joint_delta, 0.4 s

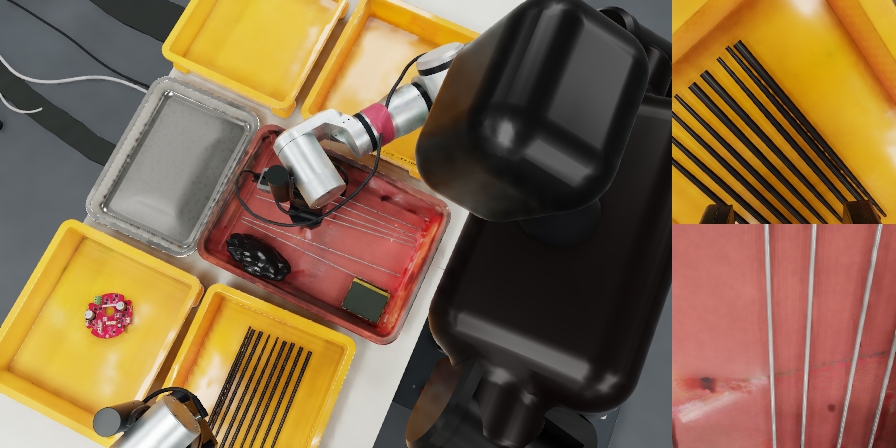R joints -56 -17 44 -81 -33 92 -39, 323 -30 59, 0 1 -100, 10 -99 -1, 35. L joints -31 77 -20 -95 73 79 13, 326 411 154, 0 0 -100, 83 -56 0, 44. Camera 166 204 1104, 9 -20 -97, -91 -42 0

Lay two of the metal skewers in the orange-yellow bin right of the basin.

R492499521527492471503499 L500500500500500500500501
